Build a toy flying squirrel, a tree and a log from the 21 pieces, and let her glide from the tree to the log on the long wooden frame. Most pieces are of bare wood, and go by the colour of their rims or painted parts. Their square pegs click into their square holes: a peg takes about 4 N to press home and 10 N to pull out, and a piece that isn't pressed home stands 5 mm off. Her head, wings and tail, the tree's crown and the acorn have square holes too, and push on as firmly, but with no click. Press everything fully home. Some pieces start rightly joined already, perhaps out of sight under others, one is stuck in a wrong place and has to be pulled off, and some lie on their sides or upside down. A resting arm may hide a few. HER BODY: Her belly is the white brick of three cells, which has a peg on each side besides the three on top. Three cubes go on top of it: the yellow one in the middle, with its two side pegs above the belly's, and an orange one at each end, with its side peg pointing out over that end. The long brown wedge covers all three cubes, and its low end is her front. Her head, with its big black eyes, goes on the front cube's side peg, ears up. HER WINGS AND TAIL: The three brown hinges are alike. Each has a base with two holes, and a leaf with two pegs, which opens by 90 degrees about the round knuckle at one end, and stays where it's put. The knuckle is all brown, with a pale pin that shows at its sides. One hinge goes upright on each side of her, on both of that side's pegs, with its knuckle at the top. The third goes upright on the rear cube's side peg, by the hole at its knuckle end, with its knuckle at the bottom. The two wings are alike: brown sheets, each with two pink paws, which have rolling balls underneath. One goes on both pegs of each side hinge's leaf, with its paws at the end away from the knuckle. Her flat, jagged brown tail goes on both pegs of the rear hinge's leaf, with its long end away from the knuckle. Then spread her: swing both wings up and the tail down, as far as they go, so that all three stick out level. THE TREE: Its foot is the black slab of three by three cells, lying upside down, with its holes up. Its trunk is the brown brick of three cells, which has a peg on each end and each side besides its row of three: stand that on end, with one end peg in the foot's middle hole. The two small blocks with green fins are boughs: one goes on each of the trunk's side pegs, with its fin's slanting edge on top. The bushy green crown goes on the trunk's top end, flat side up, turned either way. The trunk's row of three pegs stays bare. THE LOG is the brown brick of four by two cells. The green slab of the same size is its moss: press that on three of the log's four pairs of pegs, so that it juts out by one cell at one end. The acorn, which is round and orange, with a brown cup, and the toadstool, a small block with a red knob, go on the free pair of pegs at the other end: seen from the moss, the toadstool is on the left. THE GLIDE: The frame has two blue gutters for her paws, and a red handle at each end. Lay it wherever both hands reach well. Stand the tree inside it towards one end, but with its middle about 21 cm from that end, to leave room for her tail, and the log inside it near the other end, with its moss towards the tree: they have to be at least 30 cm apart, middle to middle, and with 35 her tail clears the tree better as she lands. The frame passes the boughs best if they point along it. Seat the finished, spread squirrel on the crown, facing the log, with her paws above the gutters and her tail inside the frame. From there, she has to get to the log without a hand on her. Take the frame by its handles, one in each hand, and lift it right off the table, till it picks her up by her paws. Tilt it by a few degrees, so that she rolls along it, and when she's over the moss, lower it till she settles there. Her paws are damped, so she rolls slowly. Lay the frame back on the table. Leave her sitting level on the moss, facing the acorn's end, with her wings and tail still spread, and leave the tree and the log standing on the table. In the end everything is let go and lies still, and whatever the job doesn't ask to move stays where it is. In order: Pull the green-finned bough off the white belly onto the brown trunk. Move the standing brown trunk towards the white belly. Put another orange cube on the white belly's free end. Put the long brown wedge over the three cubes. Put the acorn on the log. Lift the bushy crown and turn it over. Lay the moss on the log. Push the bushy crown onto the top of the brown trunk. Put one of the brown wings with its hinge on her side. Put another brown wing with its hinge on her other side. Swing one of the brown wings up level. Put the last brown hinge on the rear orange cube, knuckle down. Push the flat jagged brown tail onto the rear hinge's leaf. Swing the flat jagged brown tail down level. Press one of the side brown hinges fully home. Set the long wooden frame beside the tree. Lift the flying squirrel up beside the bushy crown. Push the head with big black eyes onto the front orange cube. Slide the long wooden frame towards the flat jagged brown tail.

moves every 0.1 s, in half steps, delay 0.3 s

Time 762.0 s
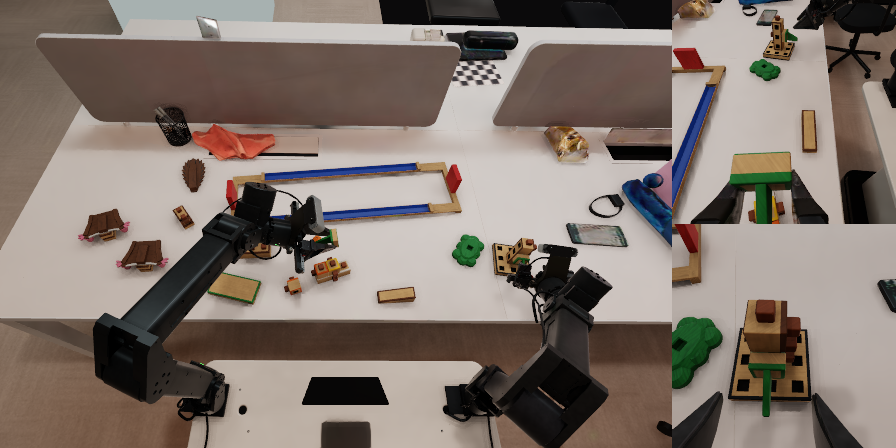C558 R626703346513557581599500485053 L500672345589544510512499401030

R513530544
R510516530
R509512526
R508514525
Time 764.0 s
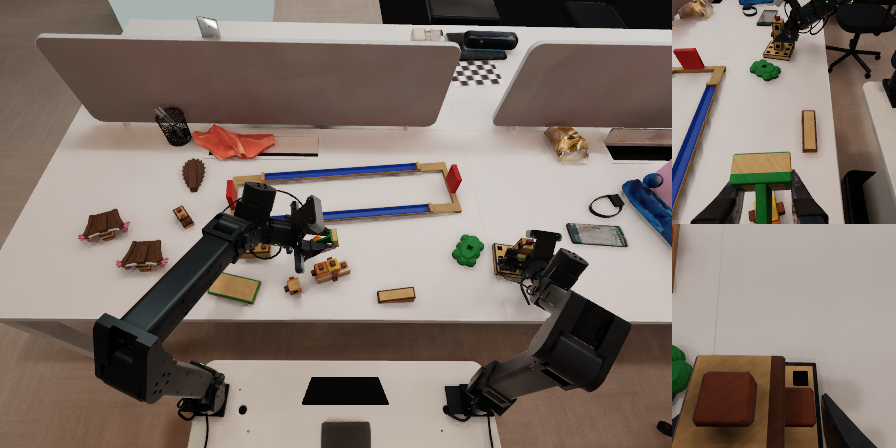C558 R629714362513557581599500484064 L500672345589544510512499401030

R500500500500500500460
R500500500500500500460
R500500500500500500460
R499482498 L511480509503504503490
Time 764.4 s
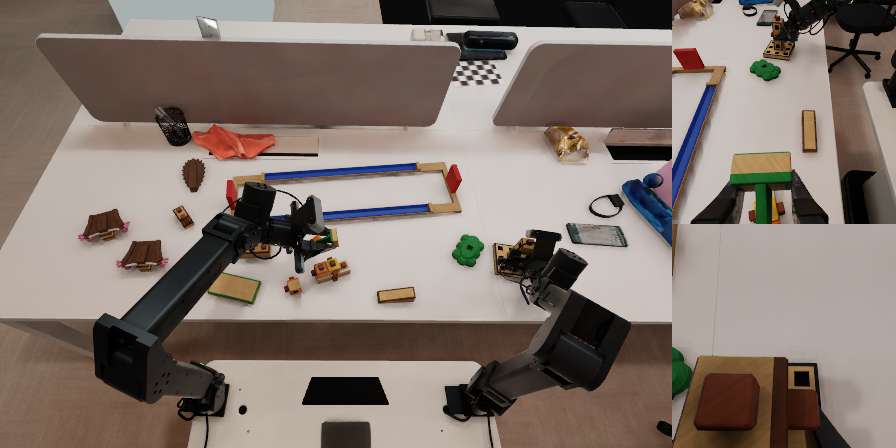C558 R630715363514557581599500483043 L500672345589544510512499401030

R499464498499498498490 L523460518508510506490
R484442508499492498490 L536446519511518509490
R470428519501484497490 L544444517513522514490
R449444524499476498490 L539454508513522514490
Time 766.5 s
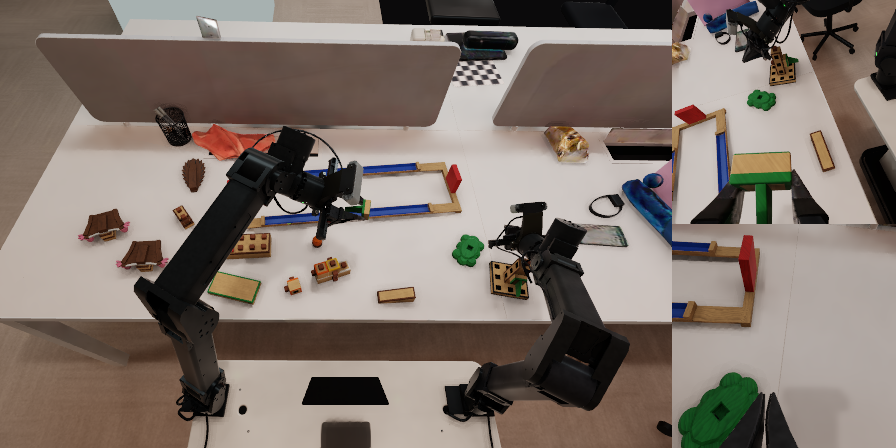C558 R614697371494557582599497510000 L515649349586551496485518403031

hold
R500484494498500501540
R501466489498500501540
R509458465496506501540
R519464443492512501523
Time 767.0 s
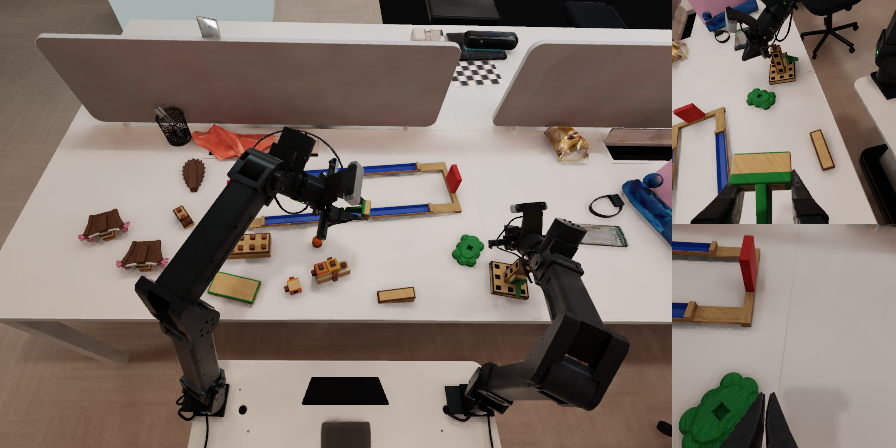C558 R613696371494557582599497510011 L515650349586552496485518403031

R523470433489514499510
R520486430487514500500
R518502424485516501500
R515510421485516501500
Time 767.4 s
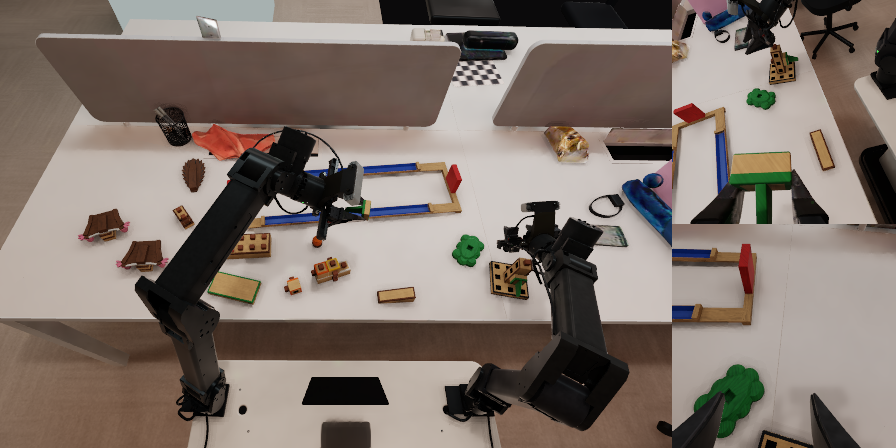C558 R615688364497558581600498506052 L515650349586552496485518403031

R510512444488510502500
R505522446488510502500
R503530435486512503500
R503534423482514504500
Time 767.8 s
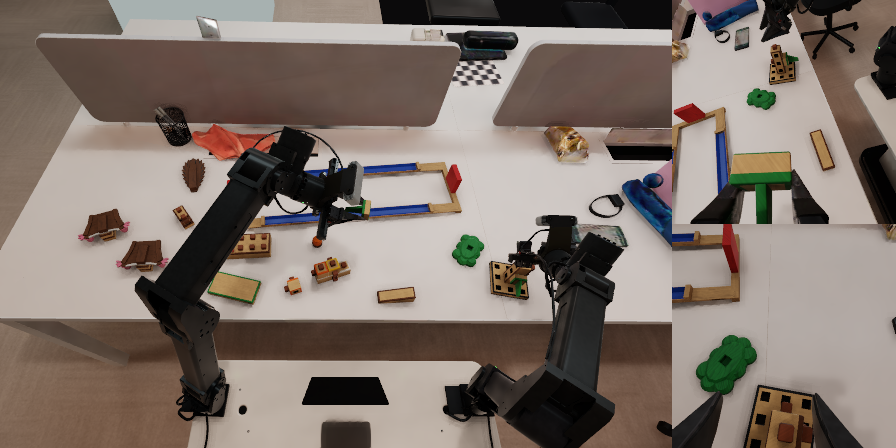C558 R619686350505564577600498495053 L515649349586552497485518403031

R503528446486510503500
R498536458487508505500
R498542463489508504500
R500544462489508504500
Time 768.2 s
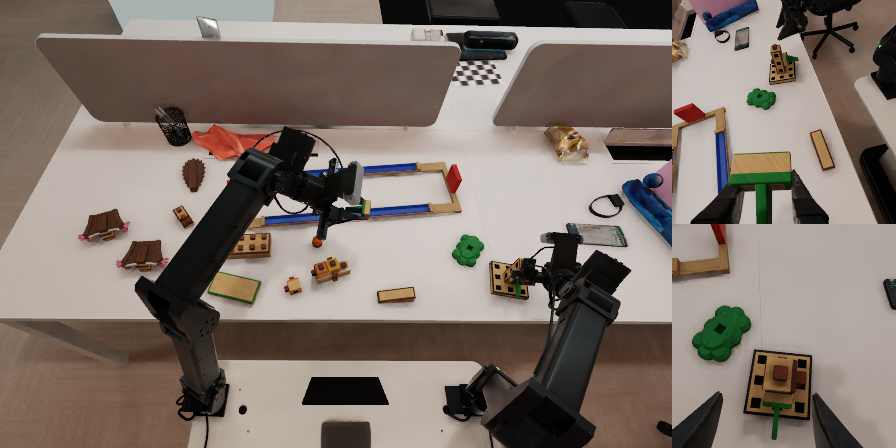C558 R619689339509569572599499489053 L515649349586552497485518403031

R500536470490508501500
R500530477490506501500
R500524481492504503500
R501522491
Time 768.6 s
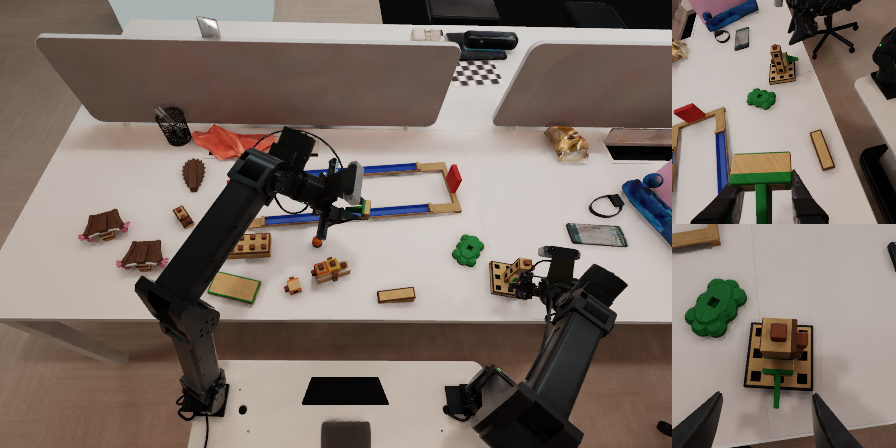C558 R619696332510574567599500484053 L515649349586552497485518403031

R501522497
R503520503
R504520505
R504520505497502499500
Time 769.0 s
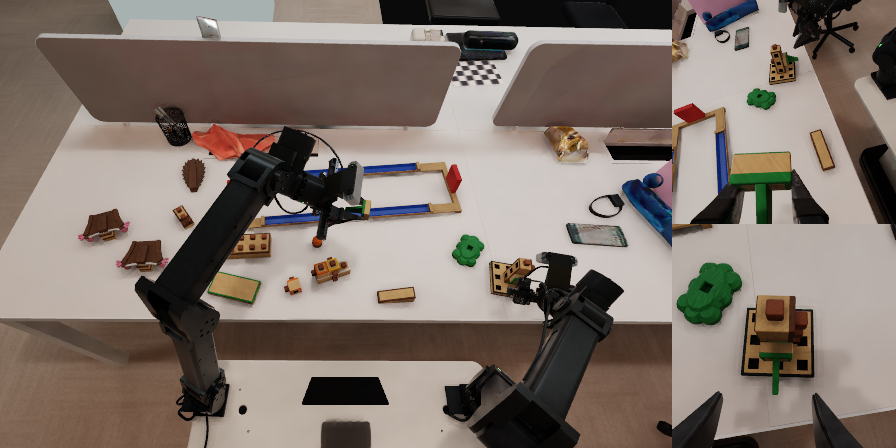C558 R619699331510576565599501483053 L515649349586552497485518403031

R503518503
R504512501
R504508499
R504506499
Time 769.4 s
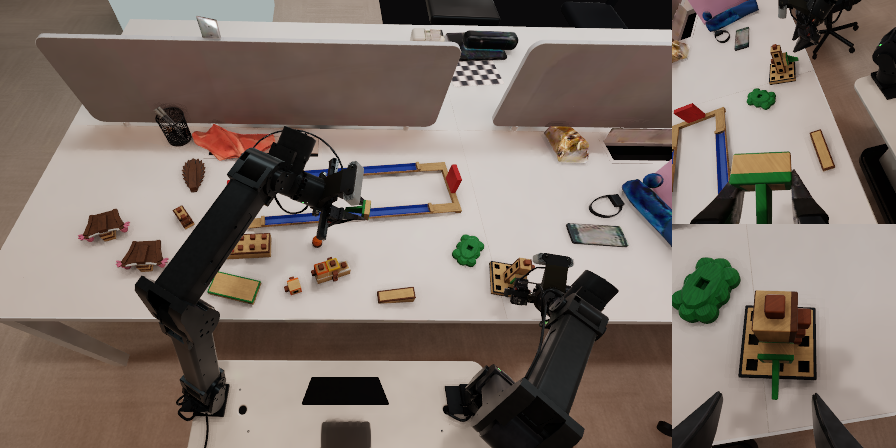C558 R619702332510576564599501483053 L515649349586552497485518403031

R503506497
R501506497
R501504497
hold
hold
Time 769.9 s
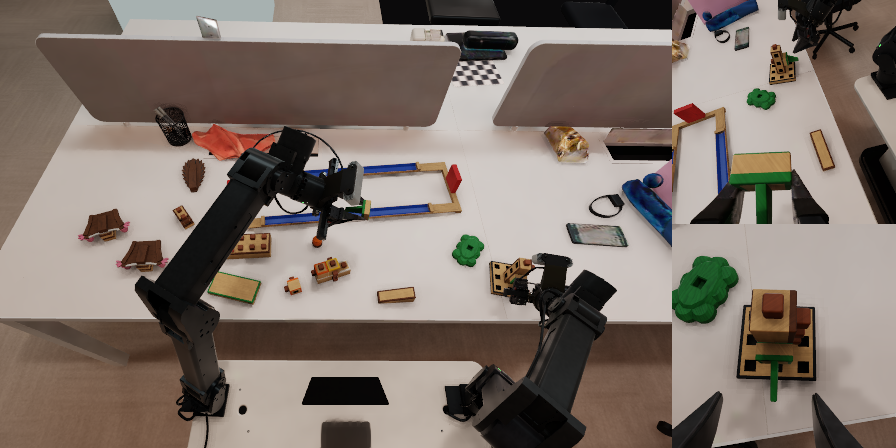C558 R619703331511576564598501483053 L515649349586552497485518403031

hold
R504520518500502500500
R507536532
R510536535
R510526530
R507522525
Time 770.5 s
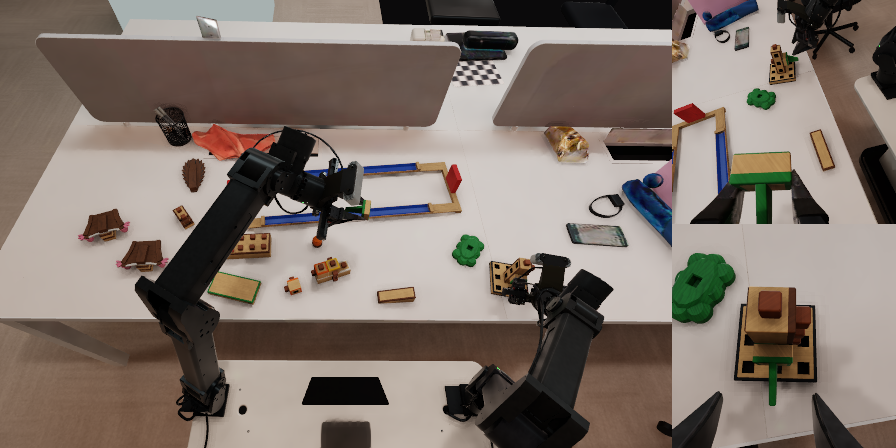C558 R619707334511577563598501482053 L515649349586552497485518403031

R505518520
R504514518
R504506511
R503506509
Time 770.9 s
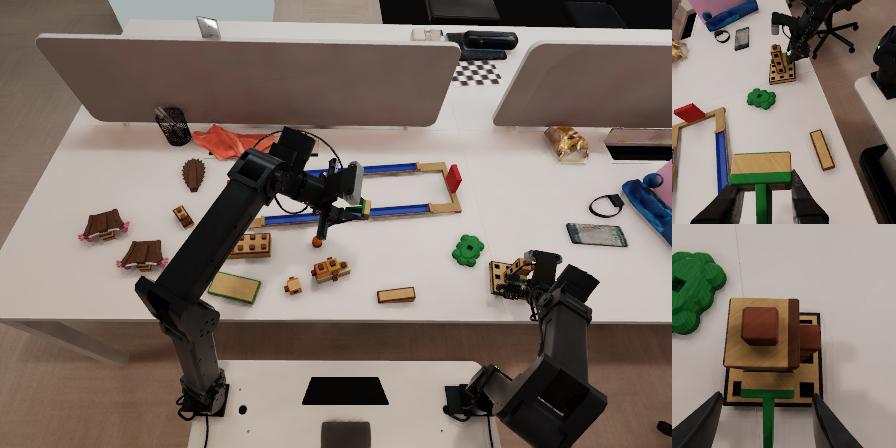C558 R620712338511577563598501482053 L515649349586552497485518403031

R503508509
R501510510
R501510510
R501508508
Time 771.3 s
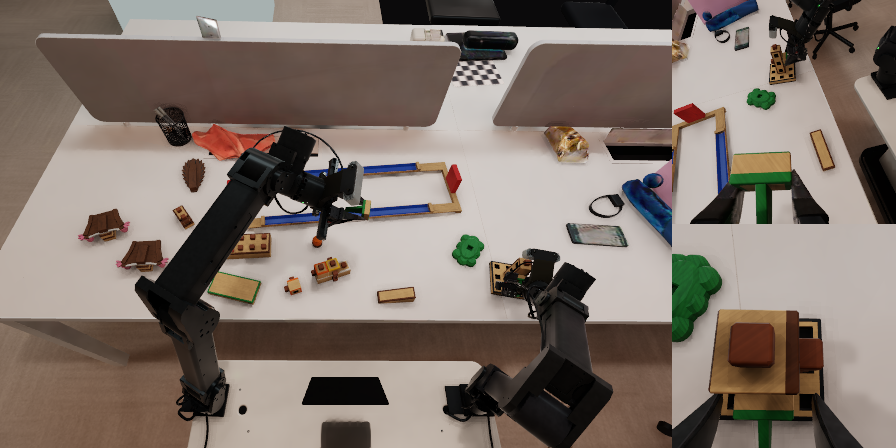C558 R621714340511576563598501481053 L515649349586552497485518403031

R502506506
R501502504
hold
hold
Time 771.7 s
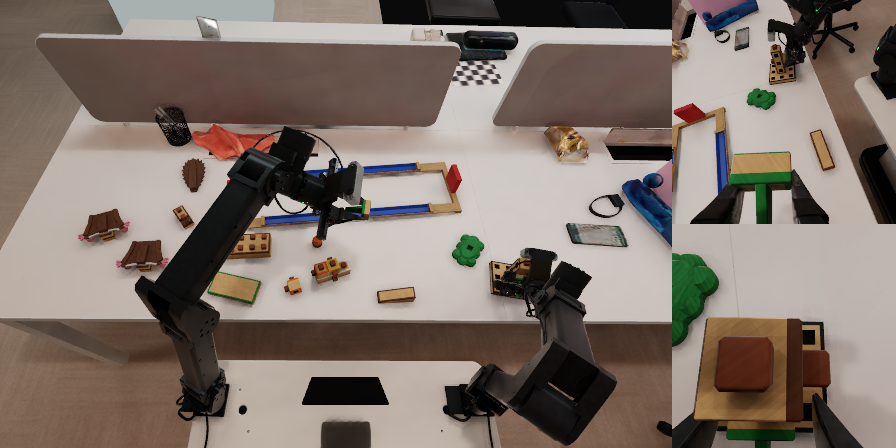C558 R621716342512576564598501481053 L515649349586552497485518403031

hold
R498500501500502500460
R498500501500502500460
R500500500500500500461
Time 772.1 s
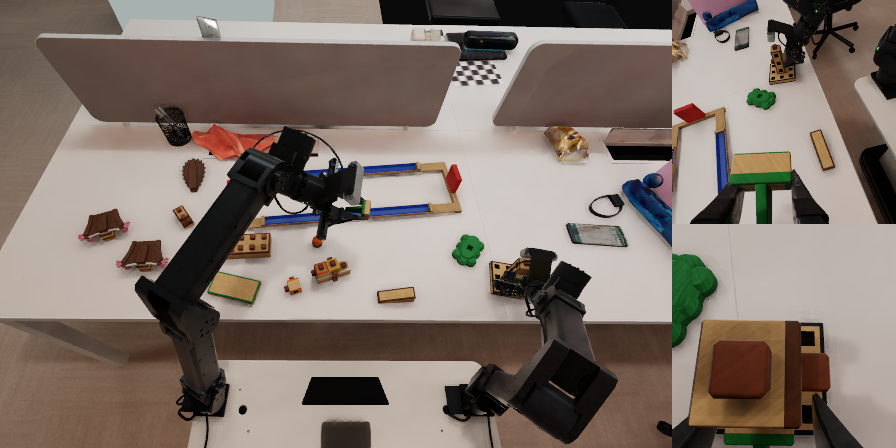C558 R621716342512576564598501481053 L515649349586552497485518403031

R502498499500500500470
R500498500500500500470
R498500501500500500470
R500484500 L512528498492504507490
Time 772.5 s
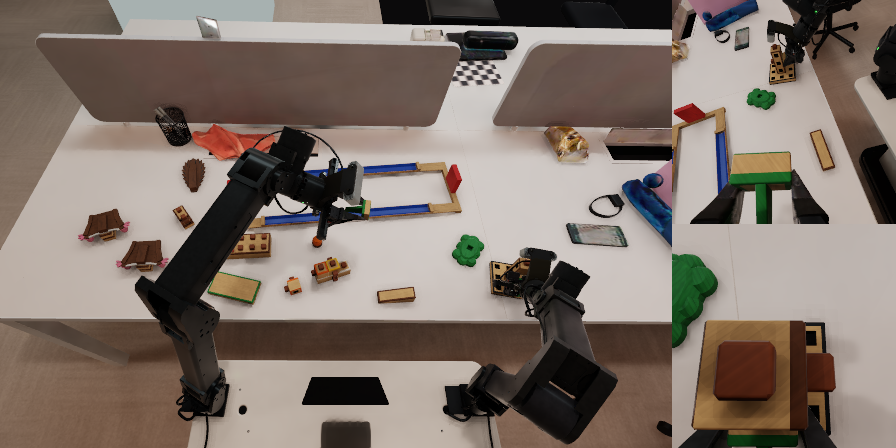C558 R621716342512576563598501481031 L515649349586552497485518403031

R502468499 L525556498484506514490
R503470501 L520550497486504513490
R492464509500492500490 L525546493487504513490
R483456512500488500490 L535542490489506510490
R480450515502486499490 L542554488485508512490
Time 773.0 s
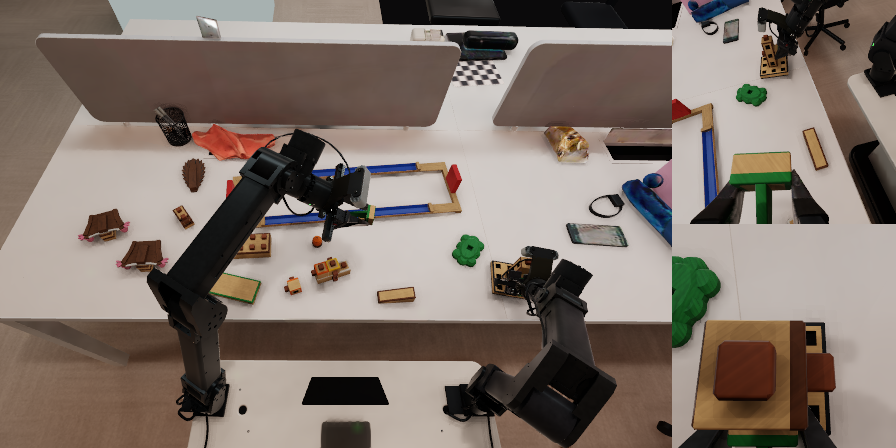C558 R621712342512577563598501481031 L519658349582557490482509402031

R459456522501474502490 L538540489489504510490
R443462530499462503490 L537520490495502504490
R455476524501470502490 L523504492
R452478521501470502490 L511500501
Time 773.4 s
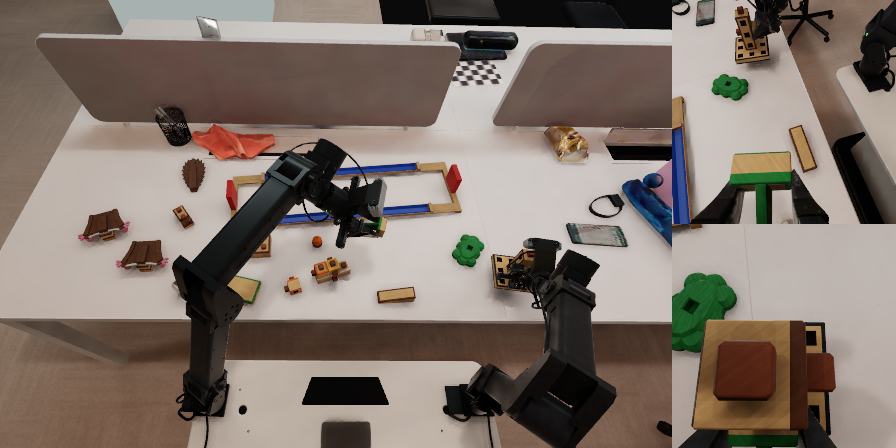C558 R618705344507577563599500489031 L526666347577561482477501403031

R443474524501464502490
R454476520503472501490
R451476517503472503490
R441472518503466501490
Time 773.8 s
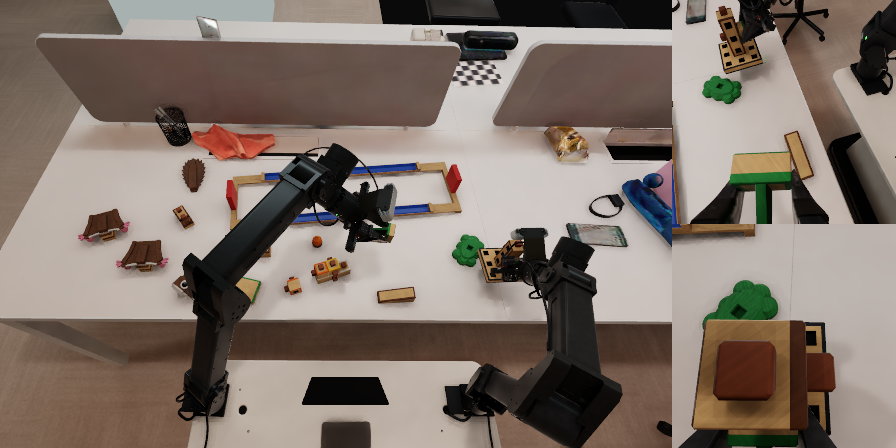C558 R610701348495578562600501506031 L529666346577561481476501403031

R453474516503472503490
R450474513503470503490
R439470513501464502490
R448474509503472503490
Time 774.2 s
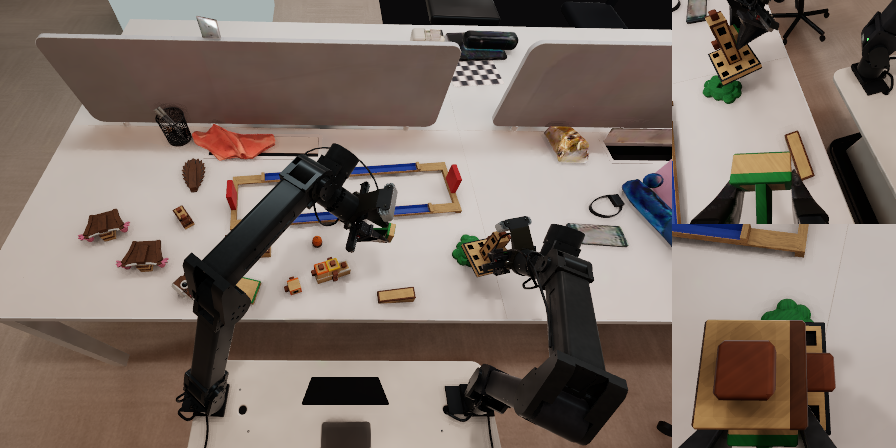C558 R600696352482577561596501527031 L529666346577561481476501403031

R447476505504472505490
R438470504503466503490
R447472505504470505490
R445472500504470505490
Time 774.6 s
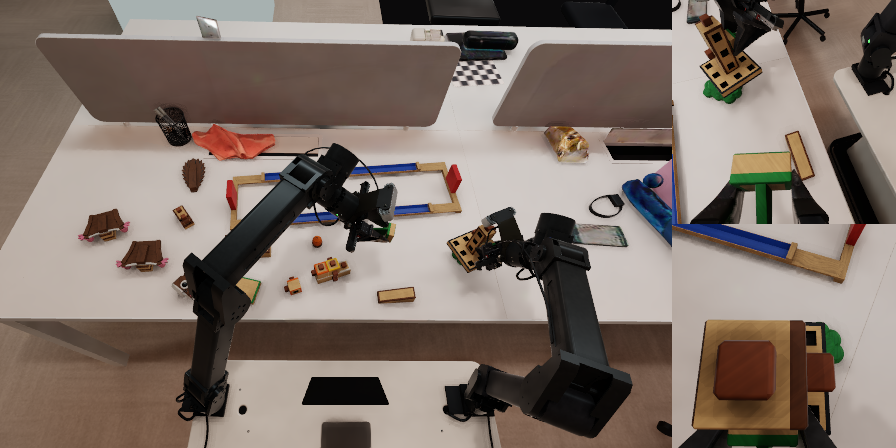C558 R592693354473577557591501541031 L529666346577561481476501403031

R436470499502466506490
R445472500504472505490
R443472494504470507490
R435468490504464505490
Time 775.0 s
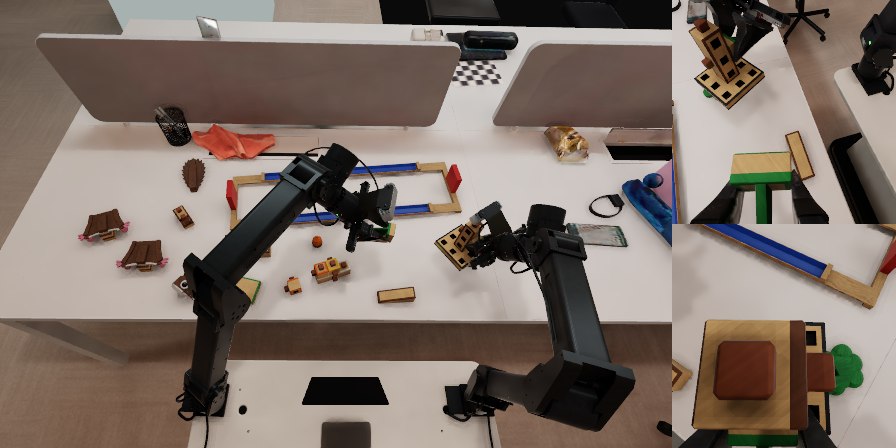C558 R583688354462577552582502557031 L529666346577561481476501403031

R445470493504470507490
R445470487503470508490
R435466484503466508490
R444470485503472508490
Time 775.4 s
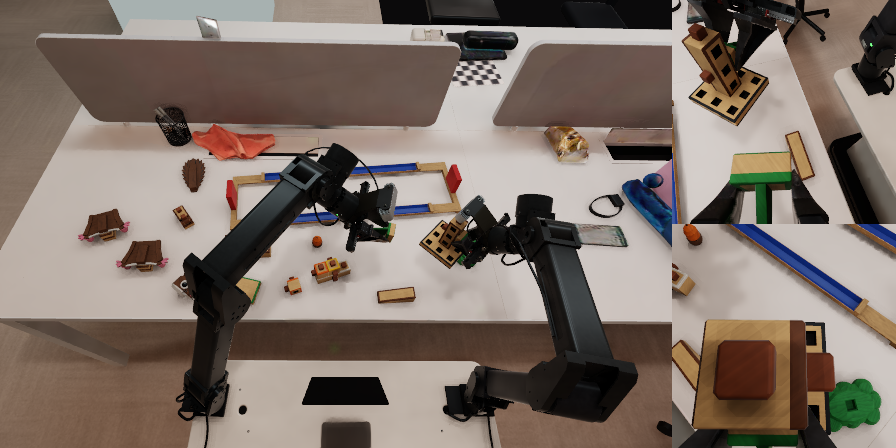C558 R571683354451575544568501573031 L529666346577561481476501403031

R445470481503470509490
R440466478503466508490
R445468481503470509490
R452472478503474509490
